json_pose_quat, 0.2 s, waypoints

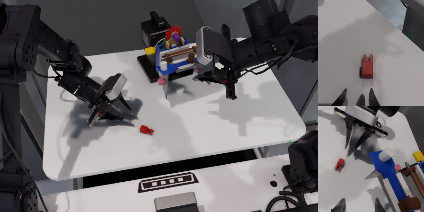R 226 -111 210, 36 69 -62, 92 -19 33, 26. L 270 61 40, -42 -75 -51, -86 50 -3, 24. Camera -271 78 698, 64 -12 -76, -19 -98 0
{"right": {"position": [0.226, -0.111, 0.210], "rotation": [0.139, -0.654, -0.620, -0.411], "gripper": 0.026}, "left": {"position": [0.270, 0.061, 0.040], "rotation": [0.425, 0.426, -0.756, 0.258], "gripper": 0.024}}

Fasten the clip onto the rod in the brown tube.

{"right": {"rotation": [0.138, -0.654, -0.620, -0.412]}, "left": {"position": [0.261, 0.060, 0.037], "rotation": [0.440, 0.429, -0.750, 0.245]}}
